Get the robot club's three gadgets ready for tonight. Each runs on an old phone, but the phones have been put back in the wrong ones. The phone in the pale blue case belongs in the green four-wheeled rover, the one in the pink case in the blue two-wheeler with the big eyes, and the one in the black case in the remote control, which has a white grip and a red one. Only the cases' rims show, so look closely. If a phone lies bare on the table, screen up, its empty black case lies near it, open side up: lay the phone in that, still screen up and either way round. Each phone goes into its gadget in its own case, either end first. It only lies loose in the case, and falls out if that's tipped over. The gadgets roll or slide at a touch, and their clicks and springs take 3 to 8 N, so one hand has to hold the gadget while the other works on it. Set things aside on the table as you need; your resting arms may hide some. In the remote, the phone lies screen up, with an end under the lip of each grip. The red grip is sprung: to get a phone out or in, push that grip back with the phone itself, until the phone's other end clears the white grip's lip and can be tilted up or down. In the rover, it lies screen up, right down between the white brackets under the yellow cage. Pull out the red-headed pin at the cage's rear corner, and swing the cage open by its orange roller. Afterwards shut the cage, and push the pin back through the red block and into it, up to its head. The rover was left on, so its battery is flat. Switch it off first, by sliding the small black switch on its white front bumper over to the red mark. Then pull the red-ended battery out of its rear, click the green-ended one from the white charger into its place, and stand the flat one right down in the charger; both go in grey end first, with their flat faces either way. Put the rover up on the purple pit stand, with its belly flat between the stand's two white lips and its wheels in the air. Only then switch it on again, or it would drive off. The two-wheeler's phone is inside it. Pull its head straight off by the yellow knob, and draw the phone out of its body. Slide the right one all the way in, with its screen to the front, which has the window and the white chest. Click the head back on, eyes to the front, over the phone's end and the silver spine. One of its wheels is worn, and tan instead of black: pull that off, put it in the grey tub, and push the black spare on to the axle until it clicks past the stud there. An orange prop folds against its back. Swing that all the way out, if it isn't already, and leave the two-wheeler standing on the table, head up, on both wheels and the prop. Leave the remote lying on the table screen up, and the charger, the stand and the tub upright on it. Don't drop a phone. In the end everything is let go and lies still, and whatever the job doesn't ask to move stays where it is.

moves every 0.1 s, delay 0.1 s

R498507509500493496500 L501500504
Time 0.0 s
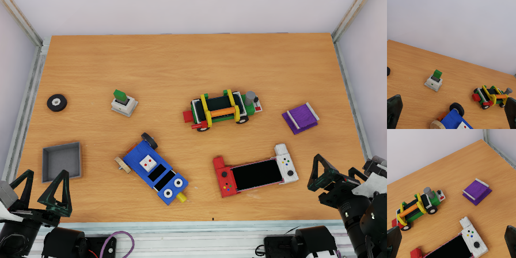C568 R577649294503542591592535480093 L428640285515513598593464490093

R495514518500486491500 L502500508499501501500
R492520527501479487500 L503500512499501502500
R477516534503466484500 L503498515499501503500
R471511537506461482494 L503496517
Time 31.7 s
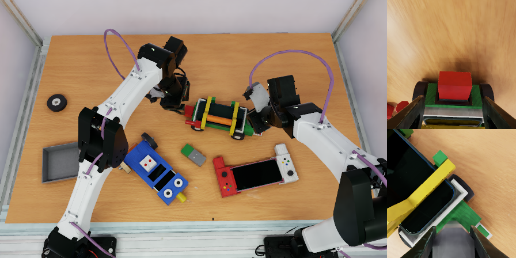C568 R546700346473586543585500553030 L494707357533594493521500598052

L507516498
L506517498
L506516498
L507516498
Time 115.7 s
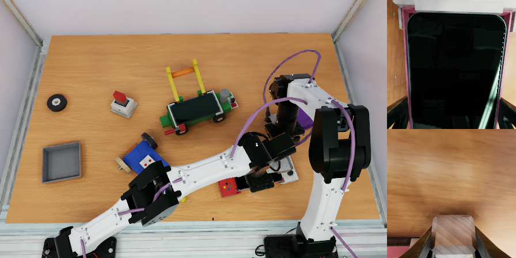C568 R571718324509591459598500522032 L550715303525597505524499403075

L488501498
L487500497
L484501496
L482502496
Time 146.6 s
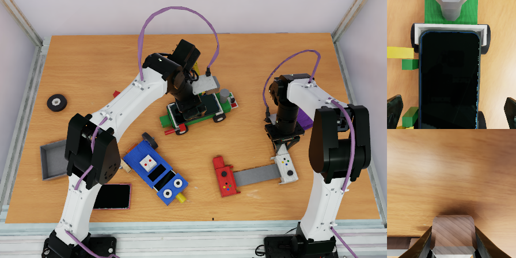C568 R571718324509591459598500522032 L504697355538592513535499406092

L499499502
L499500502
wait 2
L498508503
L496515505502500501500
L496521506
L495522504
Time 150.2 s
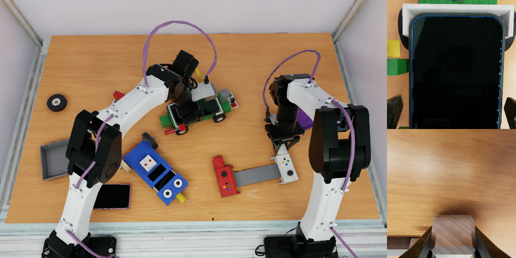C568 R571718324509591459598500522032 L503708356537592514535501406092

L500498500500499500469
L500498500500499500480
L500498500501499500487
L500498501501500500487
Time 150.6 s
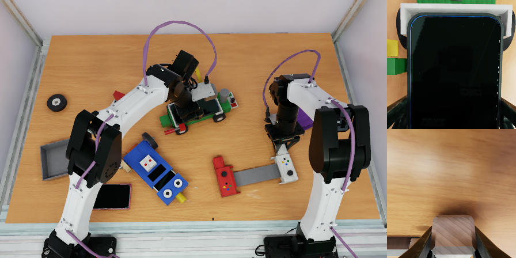C568 R571718324509591459598500522032 L503708356537592514535500406075

L500498501501500500487
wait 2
L500493500
L500488500
L500479500
L500470500
L501457500
L503448500
L503457499
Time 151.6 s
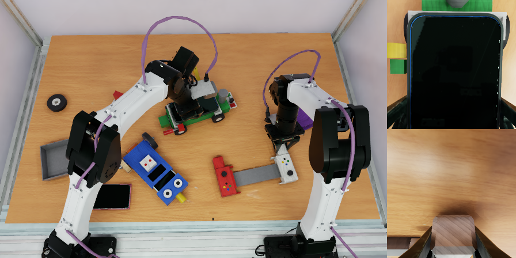C568 R571718324509591459598500522032 L503699358536592516535503407075

L501472495
L500486492
L500488493
L502486496
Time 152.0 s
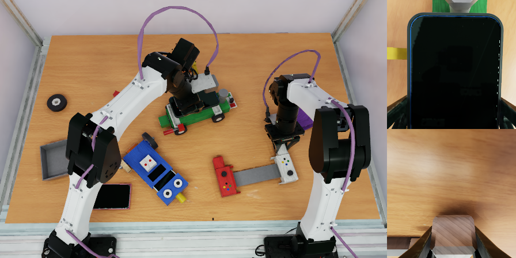C568 R571718324509591459598500522032 L502698357535593515535502407075

L504486498
L508484484501501497490
L513483471502501497490
L514484461502501497490
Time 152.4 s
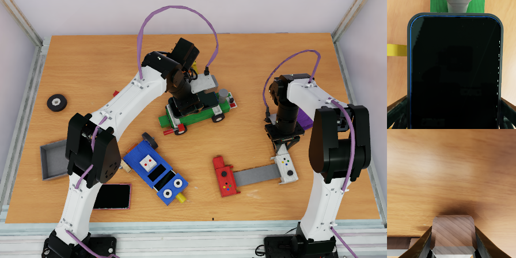C568 R571718324509591459598500522032 L501697352534593513536500407075

L520483456503501497490
L524484458505501496490
L521490467505500497490
L520494468505499497490
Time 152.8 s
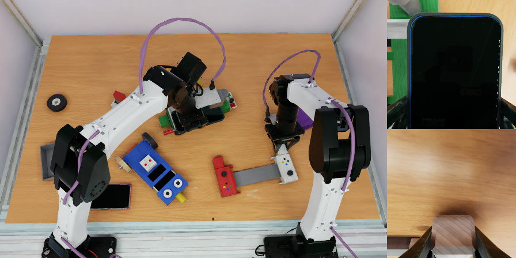C568 R571718324509591459598500522032 L506693338535593512533500405075

L521496469505499497490
L520498471504499497490
L524497469504499496490
L527497469505499496490
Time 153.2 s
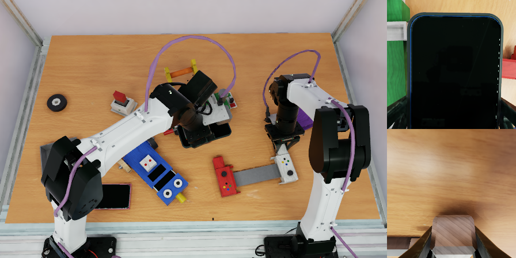C568 R571718324509591459598500522032 L511693328535593513531502405075

L527498468505499496490
L530500467504499496490
L531501467504499495490
L532502468504499495490
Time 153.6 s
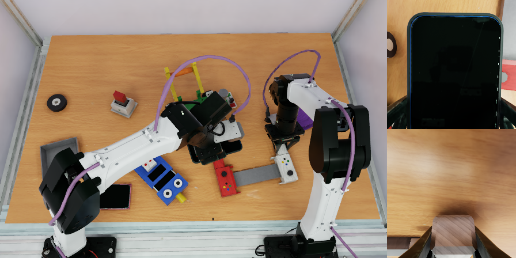C568 R571718324509591459598500522032 L520694314536592514529503404075

L525501477504498495490
L528501478504498495490
L531502479504498494490
L535504476504499494490
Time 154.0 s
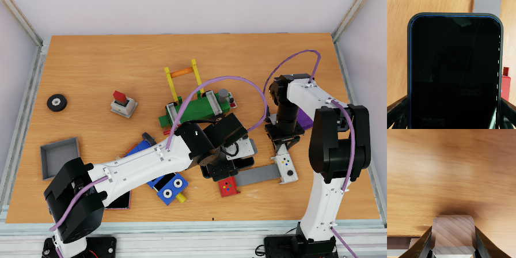C568 R571718324509591459598500522032 L527694306539591515528504404075

L541510477503501493490
L545516480502501493490
L537518491502500494490
L540523503501500494490
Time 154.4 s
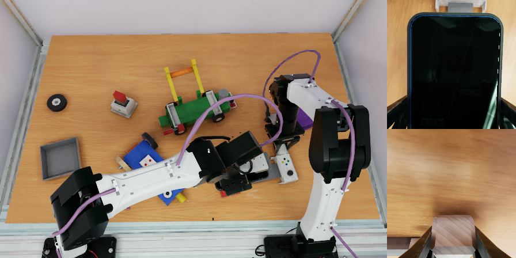C568 R571718324509591459598500522032 L536696298543589514525503403075

L543521510501500492490
L540515512502500491490
L539515513501501491490
L535514511501502492490
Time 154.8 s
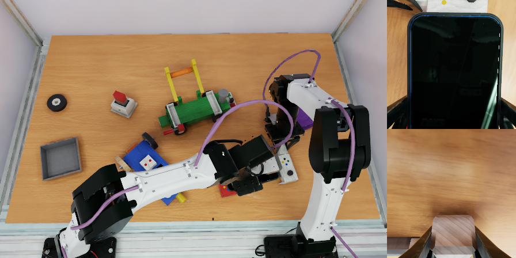C568 R571718324509591459598500522032 L545701301545588515525503403075

L536513511500503491490
L532513508500503492490
L524515505500503493490
L520515504500503494490
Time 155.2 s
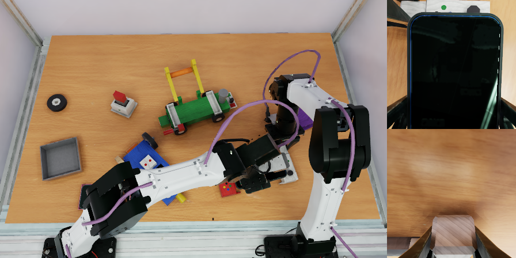C568 R571718324509591459598500522032 L550704303549586514524502403075

L517513504500502494490
L515514504500502495490
L513516504500502496490
L512515503500502496490
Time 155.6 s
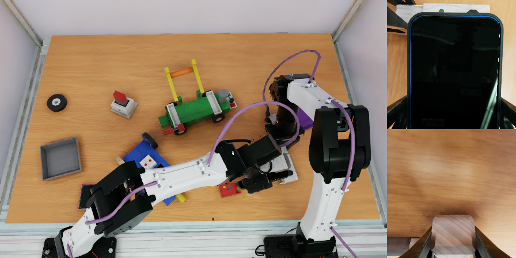C568 R571718324509591459598500522032 L552705303550585514524501403075

L511516503500502496490
L510517503501502497490
L509516503501501497490
L507517502
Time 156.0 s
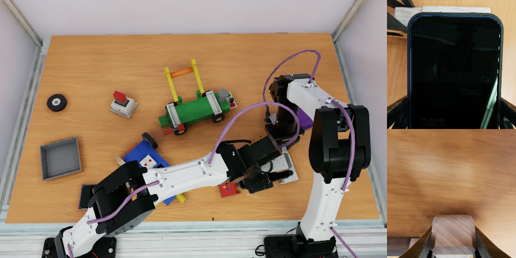C568 R571718324509591459598500522032 L553706303551585514524501403075

L506517502
L505517502
L504517501
L504517501
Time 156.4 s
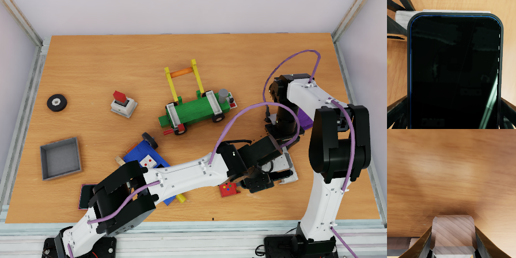C568 R571718324509591459598500522032 L554706304552584514524502403075

L503516501
L503511500
L503503501
L503496501
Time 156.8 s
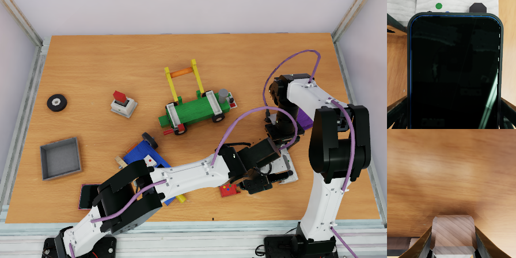C568 R571718324509591459598500522032 L554712304552584514524502403075

L503494501
L501496500
L500496500
L500497500
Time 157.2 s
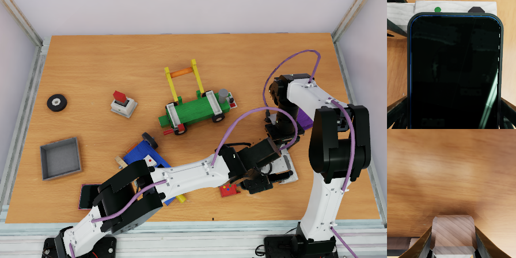C568 R571718324509591459598500522032 L554711303553584514523501403075

L500496500
L500497500
L500497500
L500497500
L500500501499500499490
L500504502499501498490
L500503502
L499504502
L495504501
L492505500
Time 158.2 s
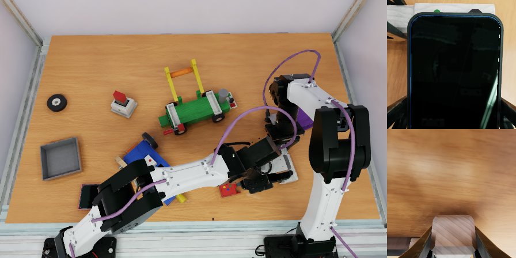C568 R571718324509591459598500522032 L555712304554583513522500402075

L489503499
L487500499
L483501498
L481502498
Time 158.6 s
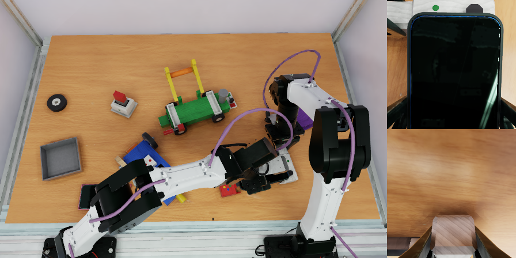C568 R571718324509591459598500522032 L553712303556582513522500402075

L481503497499499503490
L479504496498499505490
L481503496499499504490
L480503496499499504490
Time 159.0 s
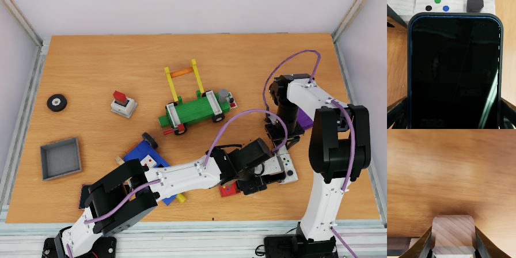C568 R571718324509591459598500522032 L550712303556582513522500402075

L482503497499499504490
L484503497499499504490
L484504497498499505490
L484504497498499505490
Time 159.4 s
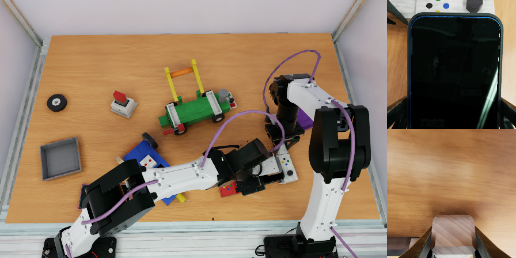C568 R571718324509591459598500522032 L550712303558581514522501402075

L484504497498499505490
L484504497498499505490
L485505497498499505490
L487505498498499505490
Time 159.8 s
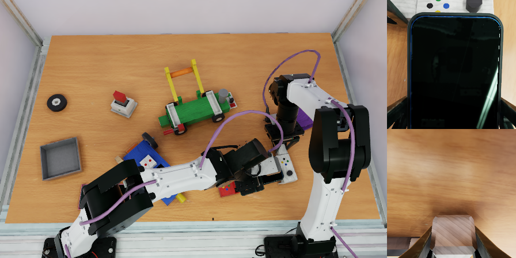C568 R571718323508591459598501522032 L549711302558581514522501402075

L490506498498499505490
L492506499498499504490
R502500500 L494505499499500503490
R502500500 L496504500
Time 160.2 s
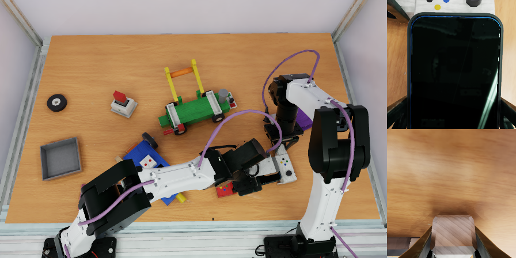C568 R570718323508591459598501522032 L547711302556582513522500402075

R502500500 L497503500
R502500500 L497503500
R502500500 L498503500
R502500500 L498503500
R502500501 L498503500
L499502500
L499502500
L499502500
L499502500
L499502500
L499502500
L499502500
hold
L499502500
hold
L499504500499500502490
L499506501499500503490
L500508500499500507490
L501510499498500510490
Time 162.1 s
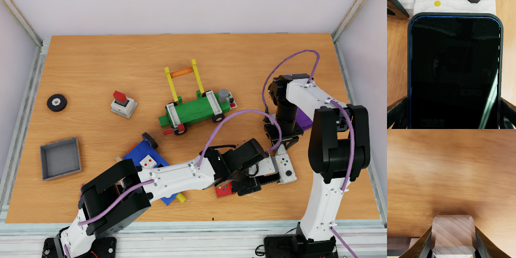C568 R570718323508591459598501522032 L546712302554583512522500402075

L503510499498501511490
L504511499498501511490
L504510499499501510490
L505510499500501509490
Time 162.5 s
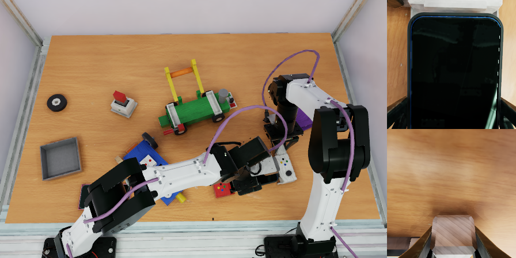C568 R570718323508591459598501522032 L546714302546588508522498402075

L507508500501501507490
L509506500502501505490
L511505500502501503490
L513503501503501502490
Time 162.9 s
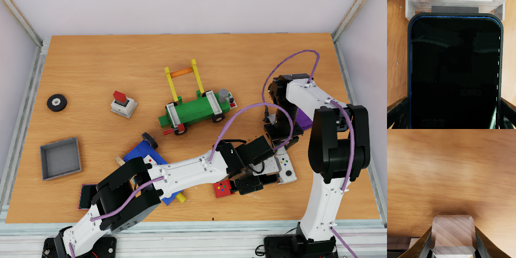C568 R570718323508591459598501522032 L546715302541591507522497402075

L513503501503501501490
L512502501503501500490
L510502500503501500490
L510502500503501499490
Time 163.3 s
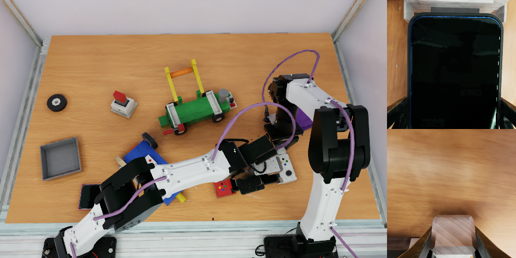C568 R570718324508591459598501522032 L547715302540591507522498402075

L510502500503501499490
L510502500503501499490
L510502500503501499490
L508502500
L505501500
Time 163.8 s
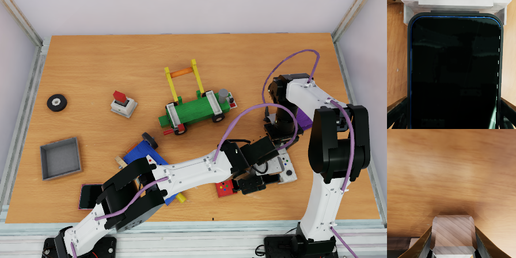C568 R571718324509591459597500522032 L548715303540591509522500402075

L504501500
L503501500
L502501499
hold
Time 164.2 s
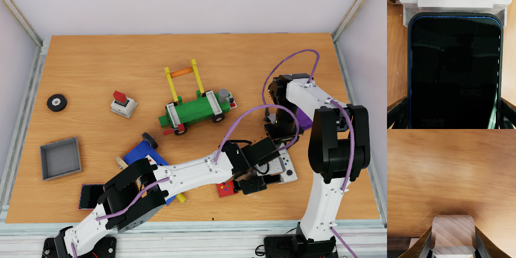C568 R571718324509591459597500522032 L549715303540591509522500402075

hold
L502501500
L503500500
L504500501
L505498500
L504498500500500500518
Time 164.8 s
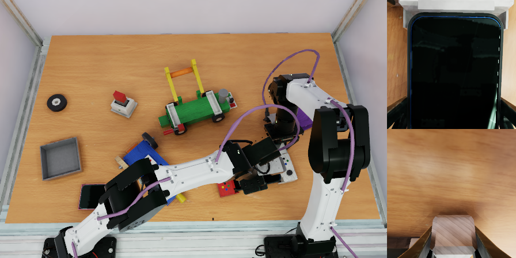C568 R571718324509591459597500522032 L550716303540591509522500402076

L502498499500500500518
L501498500500500500515
R496500498 L505496500
R495500498500503501490 L508495501500500497500
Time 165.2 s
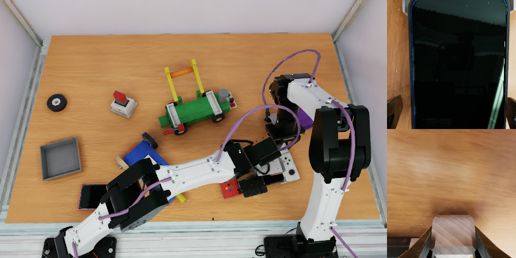C568 R572718324510591460597500525032 L548717303536593509522501402092

R495500498500503501490 L509494501500500496500
R495500498500503501490 L509494501500500496500
R495500498500503501490 L507496500500500496500
R495500498500503501490 L506485501500500497500
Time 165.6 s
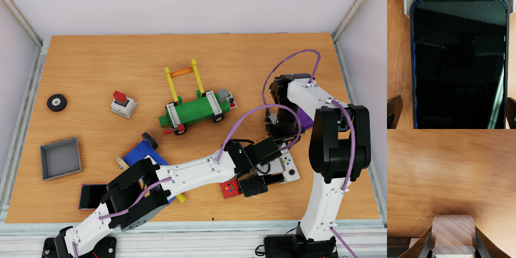C568 R572718324510591460597500525032 L548716303537593509522501402092

R496500498500503501490 L505473503500499497500
R496500498499503501490 L504463503
R497500498500503501490 L499459503
R497500498500503501490 L494470500
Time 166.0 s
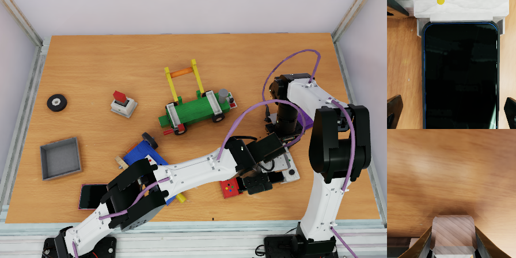C568 R572718324510591460597500525032 L551709305540591511522502403092

R497500498 L492480498
R497500499 L492487497
R498499500 L494488497
L496487498
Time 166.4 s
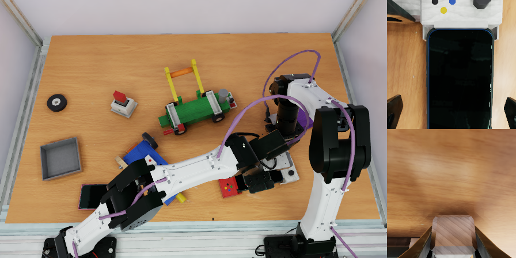C568 R572718324510591459597500523032 L550708304537592510522501402092

L498486499
L499486500
L500486500
L501490501
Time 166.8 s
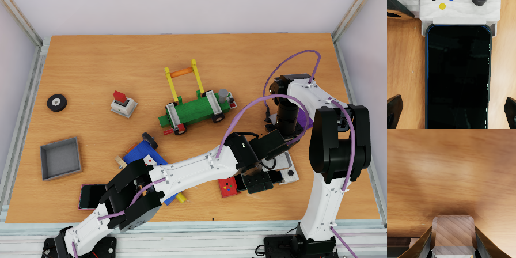C568 R572718323509591459597500522032 L550704304539592510522501402092

L501497501
L500503501
L499506501
L499505502
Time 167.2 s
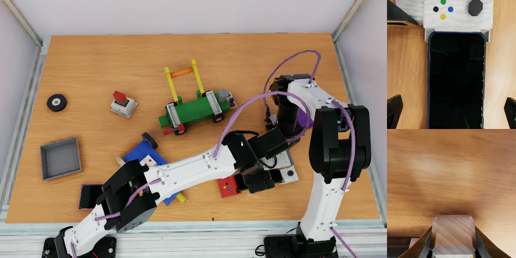C568 R572718323509591459598500522032 L550703304540591510522501402092

L499505502
L499505501
L500505501
L500505501
L500505501
L500505501
R500500501500499500525 L485501500499497499500
R500500501500499500525 L471498500499494496500
R500500500500499500521 L458493500499492494500
L470479503501492490500
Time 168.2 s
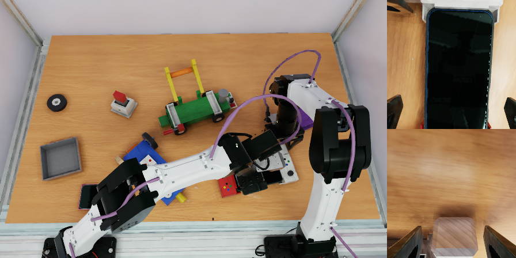C568 R571718324508591460598501522055 L539709302534594507526498403092

R501499498 L480466507503492485500
R501499498 L480468505503492485500
R501499498 L469478501502492487500
R501499498 L474483502501493490500
